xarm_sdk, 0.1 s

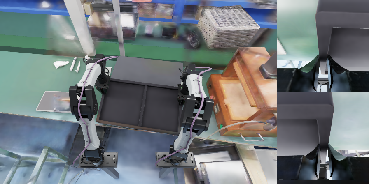R 304 -273 114, 14 -1 -99, -17 -99 -1, 17. L 386 207 120, 14 1 -99, -15 -99 -3, 17. Camera -180 -25 945, 56 1 -83, 0 -100 -2
right.set_servo_cartesian([304.2, -272.7, 114.4, -179.5, -7.9, -9.6])
right.set_gripper_position(165)
left.set_servo_cartesian([385.7, 207.3, 120.0, -178.3, -7.9, -8.9])
left.set_gripper_position(167)

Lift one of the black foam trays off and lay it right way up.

right.set_servo_cartesian([256.2, -267.8, 108.1, -180.2, 2.4, -9.7])
right.set_gripper_position(0)
left.set_servo_cartesian([340.4, 209.3, 110.1, -180.1, 2.1, -9.8])
left.set_gripper_position(0)
